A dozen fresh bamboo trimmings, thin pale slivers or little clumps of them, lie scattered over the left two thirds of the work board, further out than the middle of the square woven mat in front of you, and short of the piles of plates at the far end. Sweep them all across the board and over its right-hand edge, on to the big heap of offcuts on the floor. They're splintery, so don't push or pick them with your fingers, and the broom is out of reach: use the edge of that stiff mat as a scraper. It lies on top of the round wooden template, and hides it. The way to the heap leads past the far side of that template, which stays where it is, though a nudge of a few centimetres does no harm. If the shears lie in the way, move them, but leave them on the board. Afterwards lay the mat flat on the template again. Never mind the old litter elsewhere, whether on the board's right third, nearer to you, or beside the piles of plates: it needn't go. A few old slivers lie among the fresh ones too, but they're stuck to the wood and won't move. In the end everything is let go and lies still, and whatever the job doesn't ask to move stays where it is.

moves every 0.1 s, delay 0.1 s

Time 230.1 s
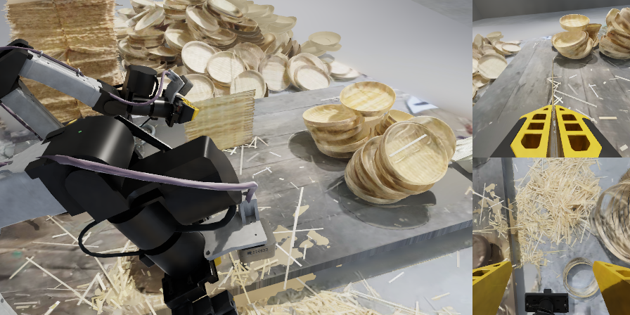C534 R495613336544589514526502403094 L468643515583535543543508410002

L521517438489496502499
L523517435489497501499
L526516427489498501499
L528517420488500502499
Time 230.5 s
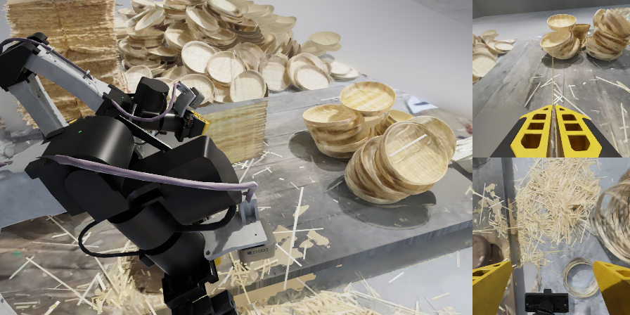C534 R495613336544589514526502403094 L477643496582536545545508411002

L530518412488503502499
L531518408487505502499
L531518405487508502499
L530518402486510502499
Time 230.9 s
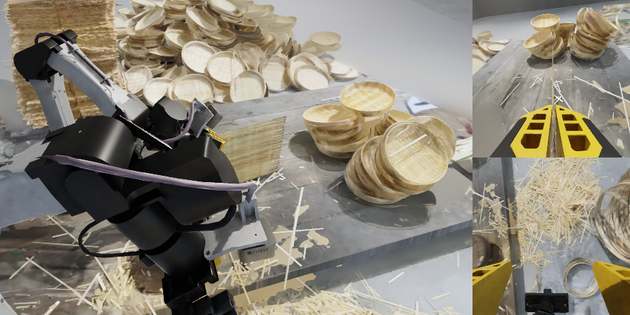C534 R495613336544589514526502403094 L487643476580537546546510412002

L529518401485511502499
L528517399484512502499
L527517399481510501499
L526517399479508500499
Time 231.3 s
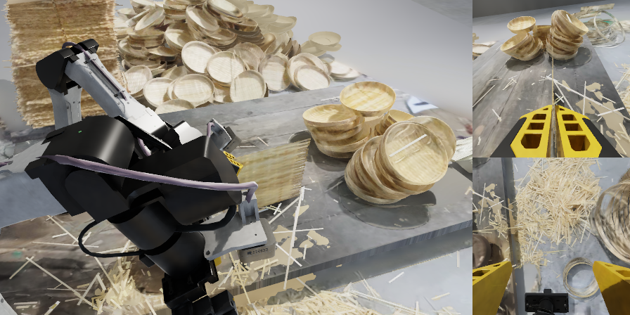C534 R495613336544589514526502403094 L499644447583538541541510409002

L526517399476505499499
L525518400474504498499
L522515405475504498499
L520513410478504499499
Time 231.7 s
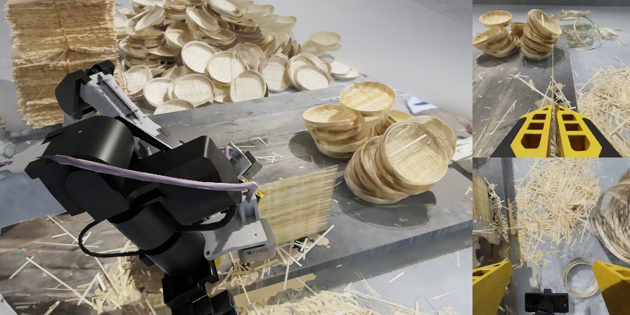C534 R495613336544589514526502403094 L510644420585540535539497408002

L511497433482505499499
L503480455485505498499
L494469495490505499499
L492456526493503497499
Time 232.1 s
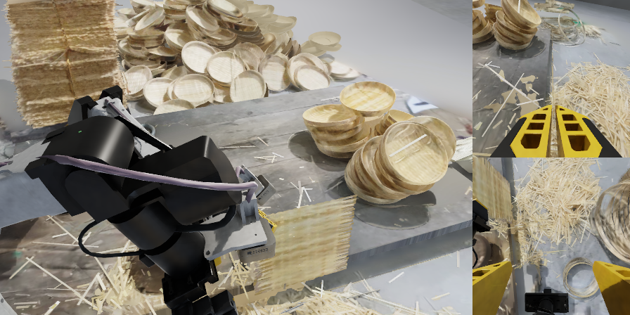C534 R495613336544589514526502403094 L514645402586545525534486407002

L485458558497503498499
L485455580499503497499
L484461591502503498499
L482471589504504500499
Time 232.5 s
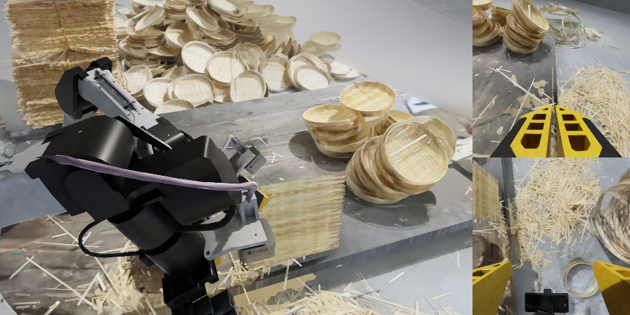C534 R495613336544589514526502403094 L511638421586545522533482407002

L481481585505506501499
L481485581505508501499
L481486581505508501499
L481486579505509501499
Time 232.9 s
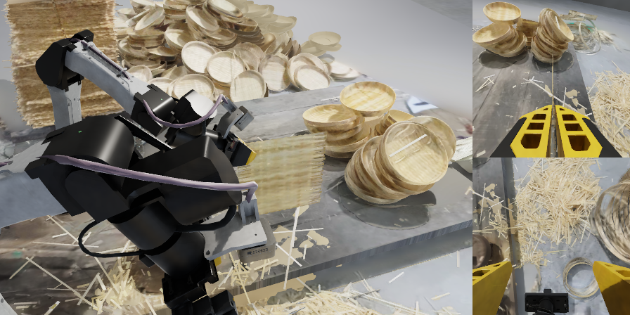C534 R495613336544589514526502403094 L505635454585546524534486407002

L482487577504509500499
L483489575504510499499
L483491574505511499499
L483493573505511499499
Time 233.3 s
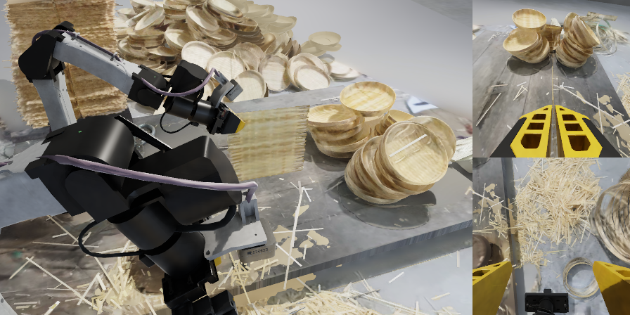C534 R495613336544589514526502403094 L500634482585547525534490406003

L484493572505511499499
L485494571505511498499
L485494572506511498499
L486498573506510498499
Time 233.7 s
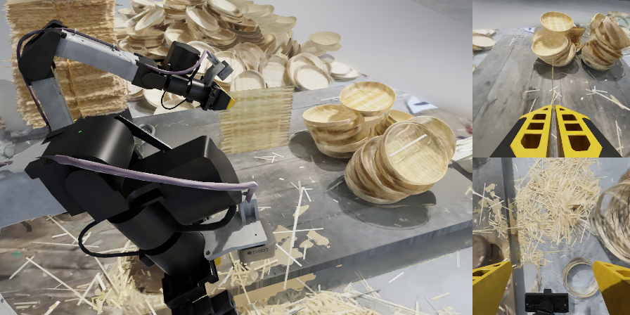C534 R495613336544589514526502403094 L493635514584547528534494406003

L490502568505508500499
L495497564505507498499
L501485546505505496499
L502485534504503496499
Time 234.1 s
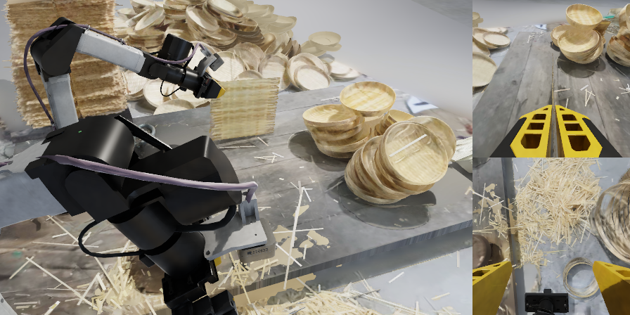C534 R495613336544589514526502403094 L485640545582549529535497406002

L505484515503503497499
L507484505503503497499
L507483500502503497499
L507483500502503496499
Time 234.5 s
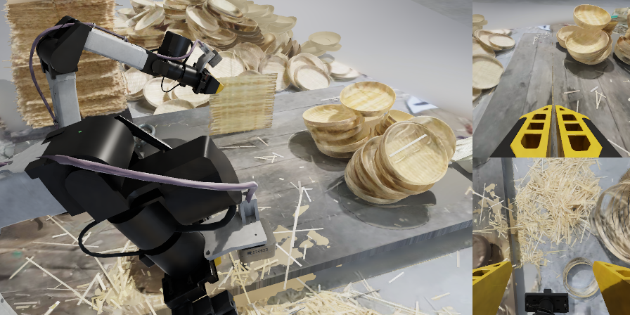C534 R495613336544589514526502403094 L484640551582548530535498406002

L507483500502503496499
L507484501502502497499
L505486501502501497499
L503492500
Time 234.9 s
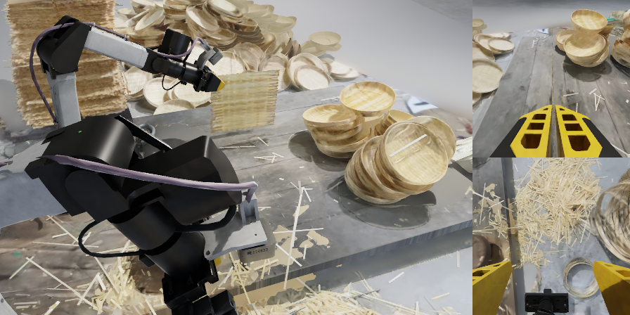C534 R495613336544589514526502403094 L485638551584547529533499406002

L501498499
L501498499
L501498499
L501498499
L501498499
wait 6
L500503501
L499508501499500501499
L499521500499500504499
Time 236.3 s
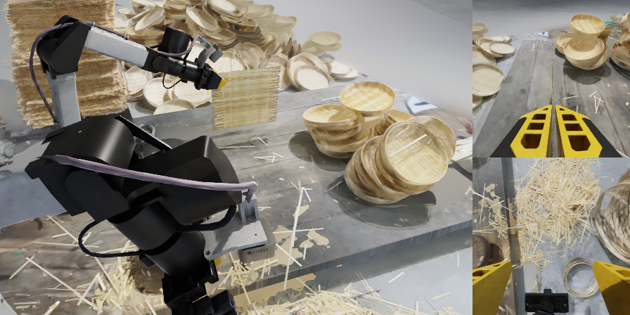C534 R495613336544589514526502403094 L485636551585545529533499405003

L499534499498500506499
L499545498497500507499
L496553495496500509499
L500552477495500510499
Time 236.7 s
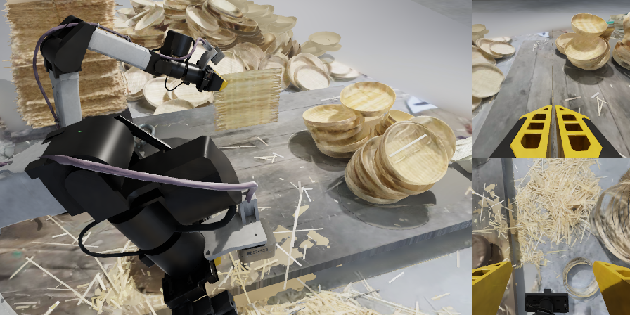C534 R495613336544589514526502403094 L487639552585544529533500406003

L505545460496501510499
L512539440495499509499
L512537428494497509499
L513534420493496508499
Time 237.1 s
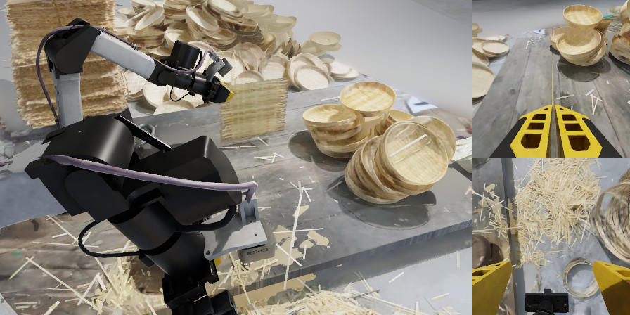C534 R495613336544589514526502403094 L493643541584545529531503405002

L512533420492494508499
L512532423492492508499
L511531425493491508499
L513531424493494508499
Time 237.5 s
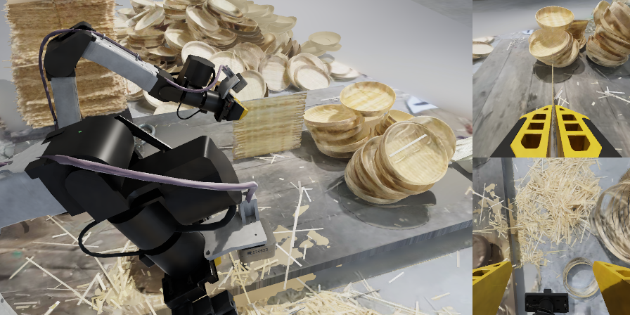C534 R495613336544589514526502403094 L503643514584546529531503405002

L518531422493497508499
L518531421495503508499
L516531419496509509499
L509531424497516510499
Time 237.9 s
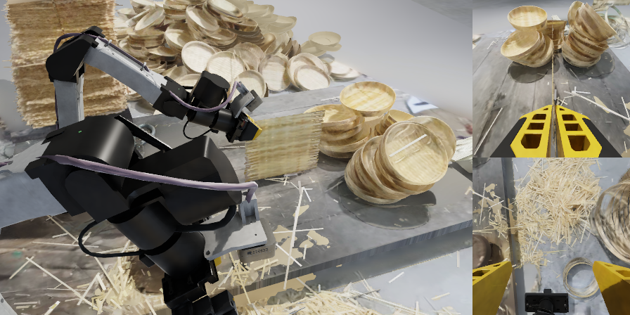C534 R495613336544589514526502403094 L511644491584547528530502405002

L504531428497521510499
L499531432497521509499
L498530431498520509499
L497530425496513509499
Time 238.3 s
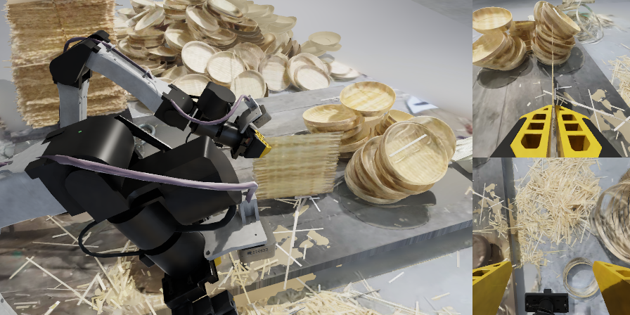C534 R495613336544589514526502403094 L516644467587548512513501401002

L497529421494506508499
L497528420489496507499
L497528424486487506499
L499528430484481505499
